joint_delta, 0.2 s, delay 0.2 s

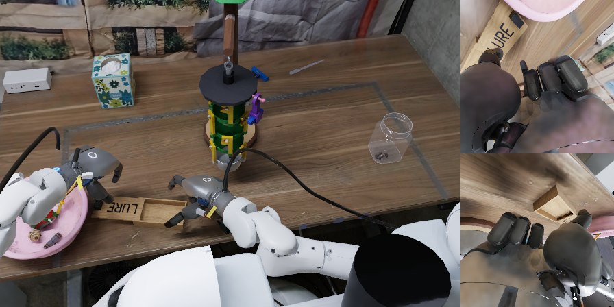R joints -44 -15 -72 -114 -54 -57 16, 390 205 61, 8 42 -90, -98 19 0, 91, tips -94 -98 230, -96 -211 231, -35 -137 137, -14 -139 133, 0 -145 126. L joints 86 71 -17 -104 37 -28 -10, 442 357 109, 13 13 -98, 97 -22 10, 39, tips -84 134 216, -81 183 217, -43 145 119, -22 148 117, -5 154 112. Camera -173 166 968, 61 -11 -78, -17 -99 0

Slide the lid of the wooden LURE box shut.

R500500500500500500500502t500500500i500500500l500500500 L470489518486561501448507t499499500i499501500r500500500l500500500
